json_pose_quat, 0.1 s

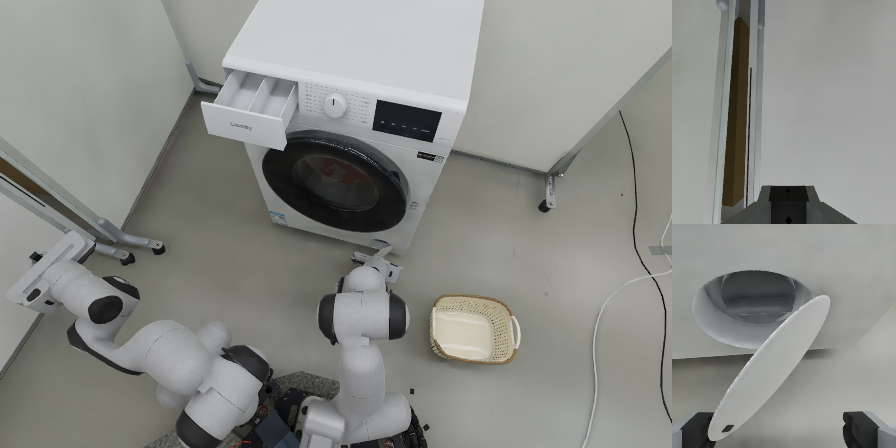R 552 -193 103, 56 -5 -83, -8 -100 0, 70. L 121 647 615, 25 96 -14, -97 25 0, 0. Camera 12 -168 1444, 44 12 -89, 27 -96 0
{"right": {"position": [0.552, -0.193, 0.103], "rotation": [0.014, 0.955, -0.039, 0.293], "gripper": 0.070}, "left": {"position": [0.121, 0.647, 0.615], "rotation": [0.520, -0.461, 0.596, 0.402], "gripper": 0.000}}

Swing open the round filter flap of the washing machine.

{"right": {"position": [0.529, -0.229, 0.103], "rotation": [0.012, 0.956, -0.036, 0.292], "gripper": 0.060}}
